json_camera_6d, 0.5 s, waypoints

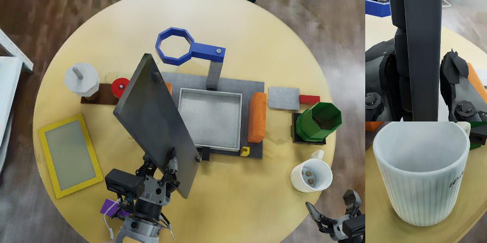R 396 201 799, -27 -86 43, 96 -26 8, 116. L -35 64 639, 29 -93 23, 90 19 -39, 22. Camera 918, 0 -31 -95
{"right": {"position": [0.396, 0.201, 0.799], "rotation": [-0.040, -0.437, -0.898, 0.962, -0.260, 0.084], "gripper": 0.116}, "left": {"position": [-0.035, 0.064, 0.639], "rotation": [-0.314, -0.324, -0.893, 0.904, 0.185, -0.385], "gripper": 0.022}}

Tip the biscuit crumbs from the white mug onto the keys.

{"right": {"position": [0.396, 0.201, 0.798], "rotation": [-0.039, -0.437, -0.899, 0.962, -0.260, 0.084], "gripper": 0.117}, "left": {"position": [-0.021, 0.066, 0.623], "rotation": [0.024, -0.183, -0.983, 0.940, 0.338, -0.040], "gripper": 0.000}}
